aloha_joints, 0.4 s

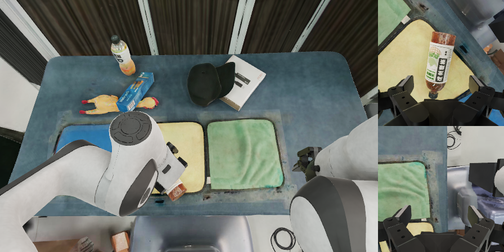R joints 1 -40 -1 -154 1 112 45, 323 -246 298, -5 2 -100, -100 1 5, 85. L joints -16 -12 -5 -152 -1 140 65, 385 104 170, 0 1 -100, -77 64 1, 85. Camera 241 -10 832, 40 4 -91, 3 -100 -3
[-0.271, -0.207, -0.096, -2.658, -0.022, 2.450, 1.129, 1.00, 0.014, -0.692, -0.014, -2.686, 0.014, 1.951, 0.791, 1.00]

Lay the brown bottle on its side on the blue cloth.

[-0.282, -0.133, -0.095, -2.655, -0.018, 2.521, 1.234, 1.00, 0.014, -0.692, -0.014, -2.686, 0.014, 1.951, 0.791, 1.00]
